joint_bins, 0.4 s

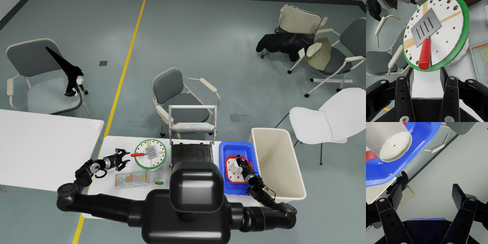R joints 10 -41 38 73 -66 -24 11, 434 -363 165, 92 13 -37, 16 74 66, 78. L joints -32 73 -25 -80 -14 -30 19, 363 380 217, 57 -48 -67, -78 -6 -62, 45. Camera -135 25 1423, 55 2 -84, 7 -100 2

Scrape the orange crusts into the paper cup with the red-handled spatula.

124 123 100 139 72 96 96 225 123 128 127 119 130 136 135 131
